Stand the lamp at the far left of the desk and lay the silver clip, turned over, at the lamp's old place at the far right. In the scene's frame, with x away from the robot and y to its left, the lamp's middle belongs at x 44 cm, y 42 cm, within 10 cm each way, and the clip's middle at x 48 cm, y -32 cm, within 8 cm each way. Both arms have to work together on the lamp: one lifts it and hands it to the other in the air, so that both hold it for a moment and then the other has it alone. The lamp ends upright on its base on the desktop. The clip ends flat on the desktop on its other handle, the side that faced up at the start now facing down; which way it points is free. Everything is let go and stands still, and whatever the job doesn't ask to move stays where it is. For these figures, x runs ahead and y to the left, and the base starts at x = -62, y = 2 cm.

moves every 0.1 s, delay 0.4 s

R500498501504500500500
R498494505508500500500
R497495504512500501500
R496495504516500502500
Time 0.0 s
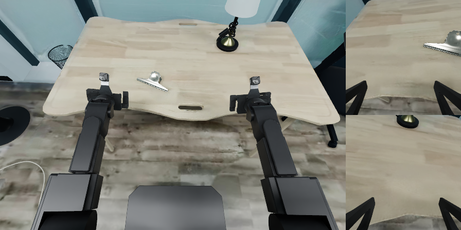C561 R577633347510556582599484499097e582606230 L438631350490553584599515502099e433607233

R495496504520501503500
R493494506524501504500
R493496507525501505500
R494497507525501504500
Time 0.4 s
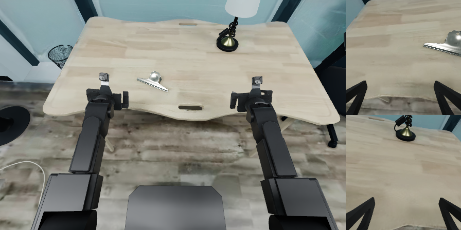C561 R577628350510539592599484496097e581607229 L438631350490553584599515502099e433607233

R494497508524501504500
R494494511524501505500
R494493512520501504500
R495496511516501503500
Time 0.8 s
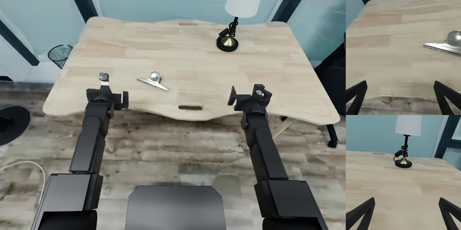C561 R575623352509500600599490491097e577608230 L438631350490553584599515502099e433607233

R495499507510500503500
R496500507506500502500
R496497504504500502500
R496498505
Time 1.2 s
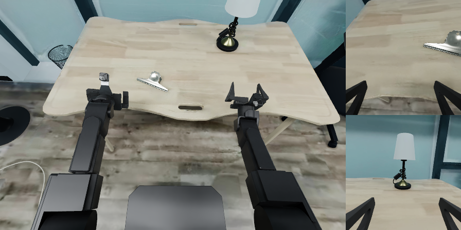C561 R574619354511468594599497487097e574608235 L438631350490553584599515502099e433607233

R496496504
R496496504
R496496504
R496497503
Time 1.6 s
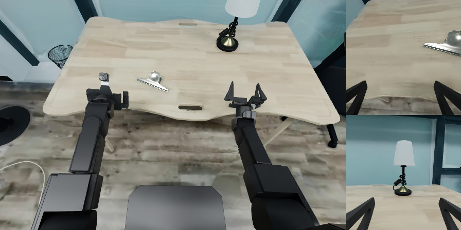C561 R574620355511465593599499487097e573607238 L438631350490553584599515502099e433607233

R498498501
hold
hold
B505500501
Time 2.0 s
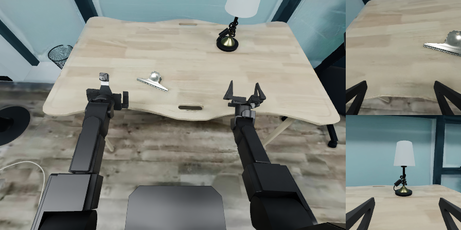C561 R573620356512464593599500488097e572607239 L438631350490553584599515502099e433607233

B510499501
B515498500
B518498500
B520497500
B520497500
B520497500
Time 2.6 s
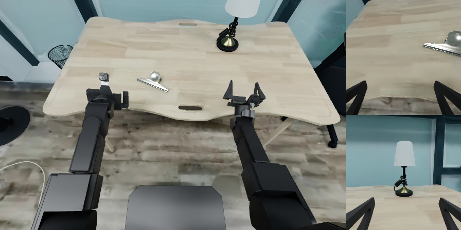C561 R573620357512464593599500487097e572607241 L438631352490553584599515502099e433607235

B520497500
B520497500
B521497500
B521497500
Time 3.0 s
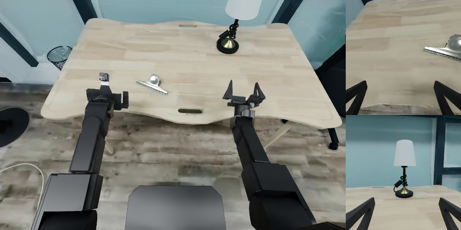C561 R574619361512464593599500487097e573607245 L439630356490553584599515502099e434606238

B521497500
B520497500
B520497500
B520497500
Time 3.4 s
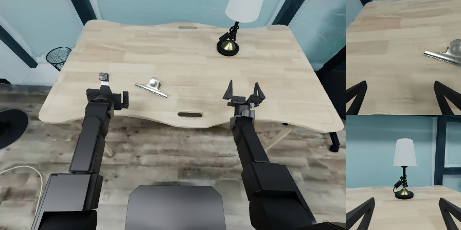C561 R571619355509464593599500490097e573607238 L437630346488553584599515505099e434606228

B520497500
B520497500
B520497500
B520497500
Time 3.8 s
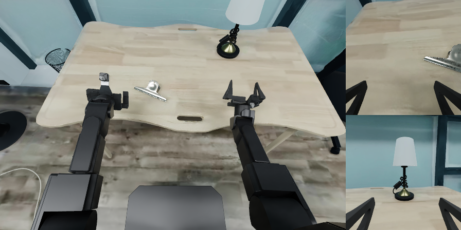C561 R570620358511464593599500488097e570608241 L435631351489553584599515503099e430607234

B520497500
B521497500
B521497500
B521497500
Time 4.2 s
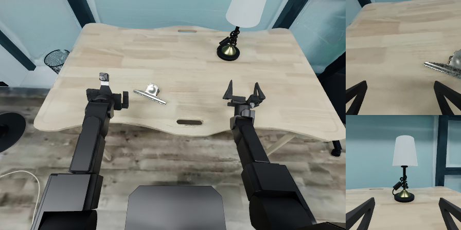C561 R574618358511464593599500488097e574605241 L439629351489553584599515503099e434605234

B520497500
B520497500
B520497500
B520497500
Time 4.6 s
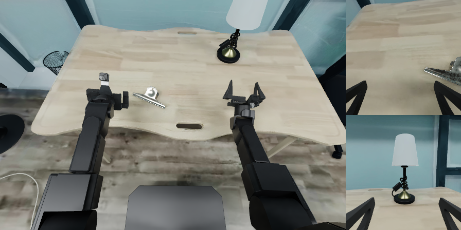C561 R574618358512464593599500488097e573606241 L439630352490553584599515502099e433606234

B520497500
B520497500
B520497500
B520497500
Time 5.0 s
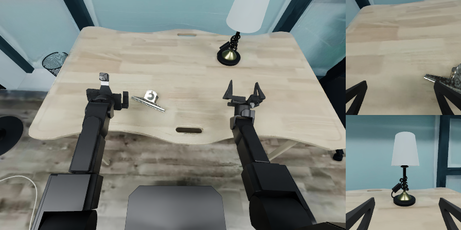C561 R573618356512464593599500487097e571606239 L438629351490553584599515502099e432605233

B521497500
B521497500
B521497500
B520497500
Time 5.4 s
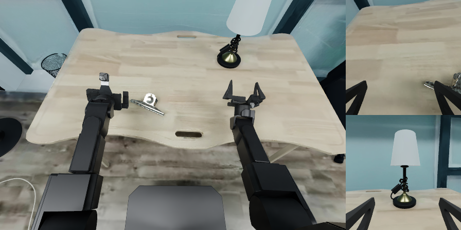C562 R573621358511464593599500488097e572609241 L438633352490553584599515503099e433609234

B520497500
B520497500
B520497500
B520497500
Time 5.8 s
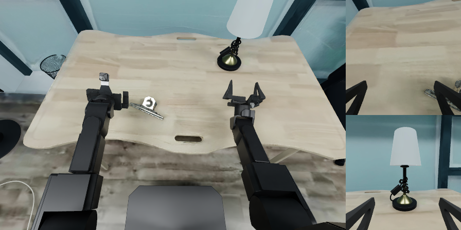C561 R569619357512464593599500487097e568607240 L434630351490553584599515502099e428606234

B520497501
B520497500
B520497500
B520497500
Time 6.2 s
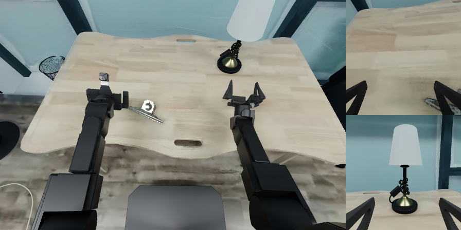C562 R571621352511464593599500488097e570609236 L436632346489553584599515503099e431608228

B521497500
B521497500
B521497500
B520497500
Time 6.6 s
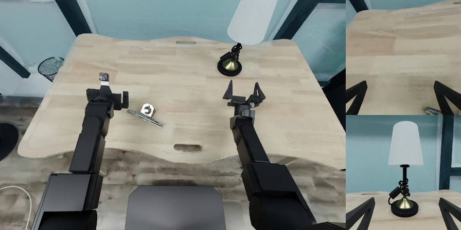C560 R573617359512464593599500488097e572605243 L439629354490553584599515502099e433604236

B520497500
B520497500
B520497500
B520497500
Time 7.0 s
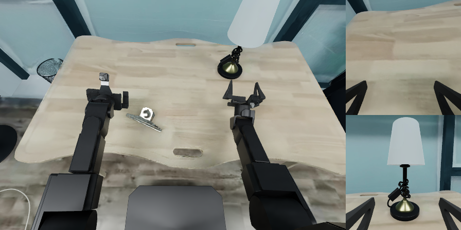C561 R573621352511464593599500488097e572609236 L438632346490553584599515503099e433608229

B520497500
B520497500
B520497500
B521497500
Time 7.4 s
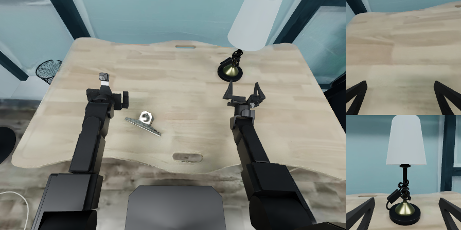C561 R572621354511464593599500488097e572608238 L437632348489553584599515503099e432608231

B521497500
B521497500
B520497500
B520497500
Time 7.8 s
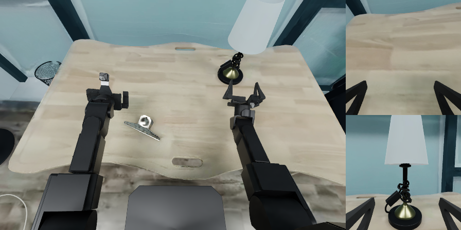C561 R577622357511464593599500488097e577610241 L442633351489553584599515503099e437609234

B520497500
B520497500
B520497500
B520497500
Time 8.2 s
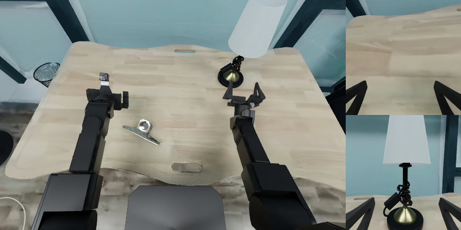C561 R571620357510464593599500489097e572608240 L436631350489553584599515504099e432607232

B520497500
B520497500
B520497500
B520497500
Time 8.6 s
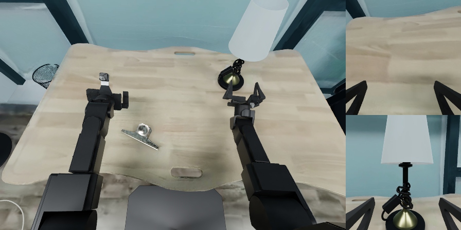C561 R570619352511464593599500488097e570606235 L436630345489553584599515503099e431606227

B521497500
B521497500
B521497500
B520497500
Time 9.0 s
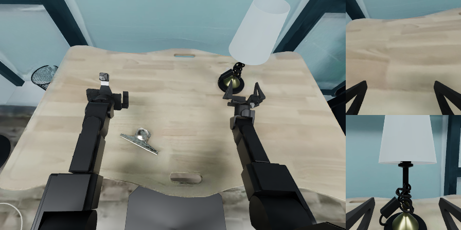C561 R569616359511464593599500489097e569604242 L434627352489553584599515503099e430603234

B520497500
B520497500
B515498500
B510498500
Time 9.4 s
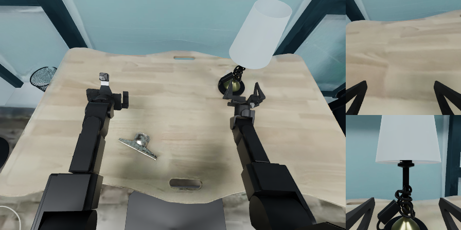C561 R567617357512464593599500487097e566604240 L432628352490553584599515502099e426604234

B506499500
hold
hold
hold
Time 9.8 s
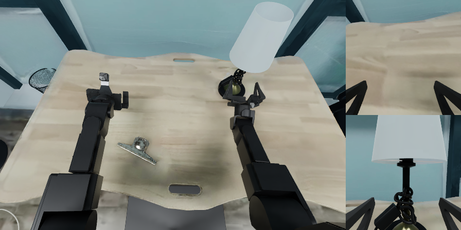C561 R572620356511464593599500488097e571608239 L437631350489553584599515503099e432607232

hold
R502503507
R503505515
R505509529499501499500
R507511537
R507512537498500499472
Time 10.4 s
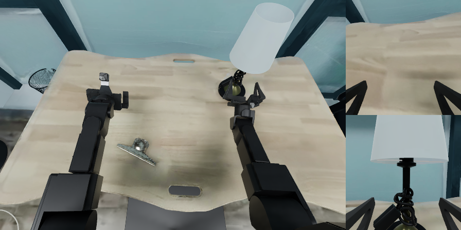C561 R572623356512463592599500487097e570610242 L437634352491553584599515501099e431610235

R507514533497500499472
R506514523497500499484
R507512517496500499500
R508509507497500498500
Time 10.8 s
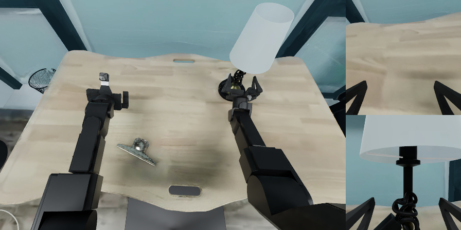C561 R573624371513461591599501486078e570606256 L437634352491553584599515501099e431610235

R508506502
R508504500
R507502500
R507501500
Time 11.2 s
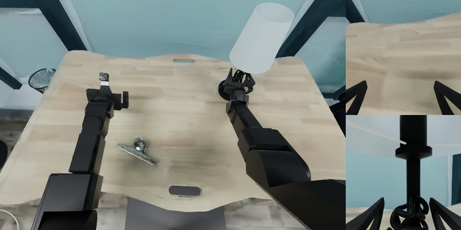C561 R573626377514463592599502486068e570602266 L437634352491553584599515501099e431610235

R507500501
R506500501
R502500501
hold
